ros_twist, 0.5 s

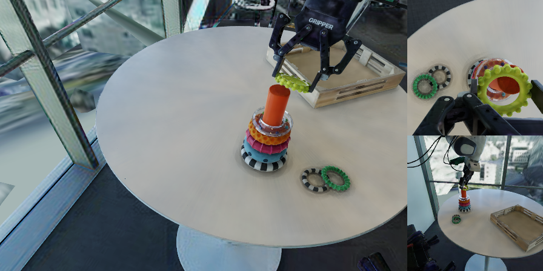R 567 157 213, -11 40 -91, 88 46 9, 66. Camera 285 501 500, 61 -34 -72, -49 -87 0

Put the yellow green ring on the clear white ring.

twist: {linear: {x: 0.000, y: 0.000, z: -0.002}, angular: {x: 0.00, y: 0.00, z: 0.00}}
gripper: {position: 0.026}
